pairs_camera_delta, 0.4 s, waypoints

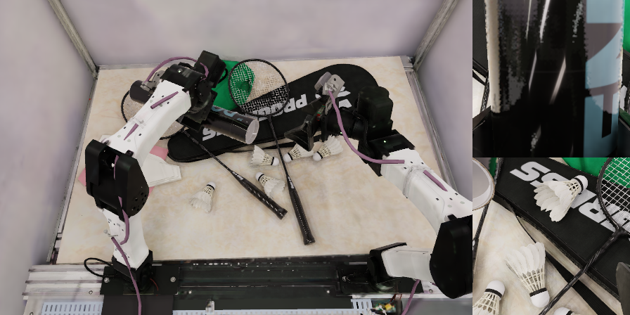R 155 -92 863, -81 -32 49, 54 -72 43, 87. L -104 -121 953, -28 0 96, 42 -90 12, 63. Camera 953, -4 -48 -88

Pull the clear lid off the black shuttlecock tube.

R: position x=-30 y=-5 z=-8 rotation rx=+2.8 ry=-5.2 rz=-6.9 | L: position x=-3 y=-10 z=-9 rotation rx=+0.2 ry=-3.9 rz=-6.3 grip=-40
